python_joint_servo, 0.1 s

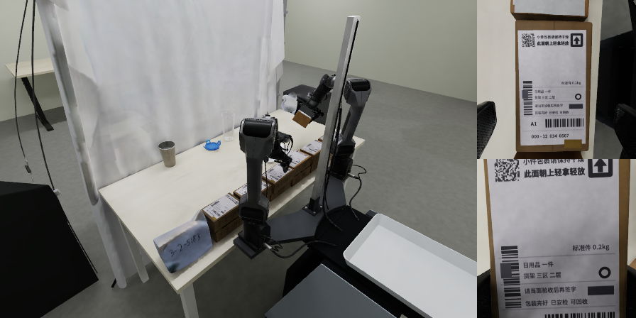R joints -36 83 -63 27 67 22, 287 -390 210, 35 27 -90, -84 -34 -42, 83. L joints -58 86 -55 -12 49 37, 137 15 168, 1 -29 -96, -100 -3 0, 98. Camera -414 759 815, 60 -57 -56, -69 -73 0
right.servo_j([-0.633, 1.453, -1.094, 0.465, 1.175, 0.380])
right.gripper.move(0.083)
left.servo_j([-1.005, 1.500, -0.964, -0.206, 0.853, 0.646])
left.gripper.move(0.098)

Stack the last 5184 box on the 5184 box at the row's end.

right.servo_j([-0.775, 1.501, -1.152, 0.225, 1.118, 0.443])
right.gripper.move(0.069)
left.servo_j([-1.008, 1.524, -0.951, -0.209, 0.847, 0.665])
left.gripper.move(0.099)
